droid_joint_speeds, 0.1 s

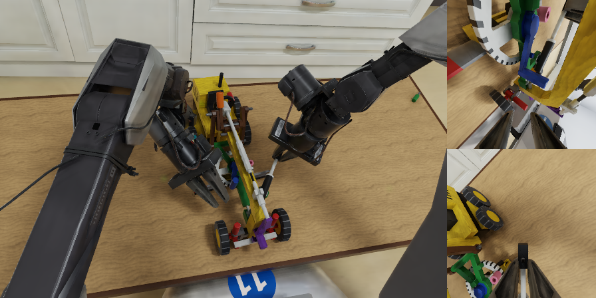R joints 36 120 -68 4 -9 64, 339 -87 382, 20 20 -96, -51 -81 -28, 12. L joints -25 147 -114 73 -43 13, 253 63 391, -69 -53 -49, -8 -62 78, 25. Camera -39 181 992, 54 -20 -81, -19 -97 12

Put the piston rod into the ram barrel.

[0.05, 0.01, 0.00, -0.10, 0.04, -0.43, 1.00, 0.00, 0.00, 0.00, 0.00, 0.00, 0.00, 0.73]
